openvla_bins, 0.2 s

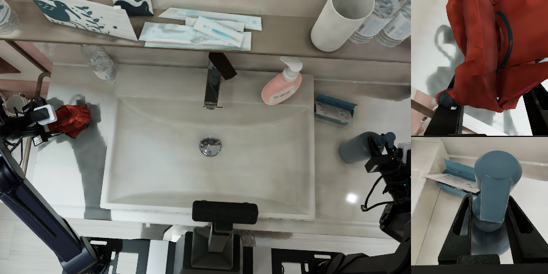R 446 6 836, -11 -82 56, 99 -10 6, 29. L -422 -41 936, 50 -14 85, 33 94 -4, 49. Camera 979, 0 -21 -98

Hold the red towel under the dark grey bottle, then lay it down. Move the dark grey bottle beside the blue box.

128 129 131 128 129 128 0 128 129 133 129 128 128 30
